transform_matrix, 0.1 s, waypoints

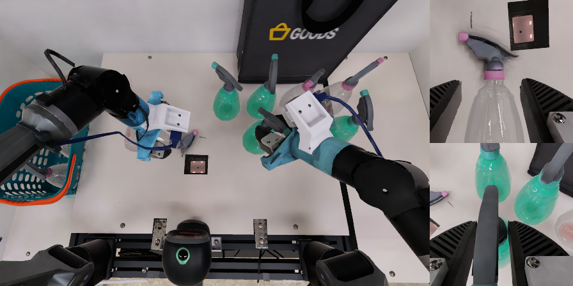R 303 -146 160, 58 41 -71, 57 -82 -1, 31. L 301 104 83, -2 -20 -98, -99 12 0, 60. Camera 140 -26 583, 28 1 -96, 1 -100 -1
right matrix: 0.587 0.568 0.578 0.303 0.395 -0.823 0.407 -0.146 0.707 -0.011 -0.707 0.160; gripper: 0.031
left matrix: -0.114 -0.993 -0.020 0.301 -0.973 0.116 -0.197 0.104 0.198 -0.003 -0.980 0.083; gripper: 0.060

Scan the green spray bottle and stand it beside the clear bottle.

right matrix: 0.607 0.522 0.599 0.308 0.370 -0.853 0.369 -0.158 0.703 -0.003 -0.711 0.154; gripper: 0.000
left matrix: -0.107 -0.994 -0.026 0.301 -0.974 0.110 -0.199 0.104 0.201 0.004 -0.980 0.083
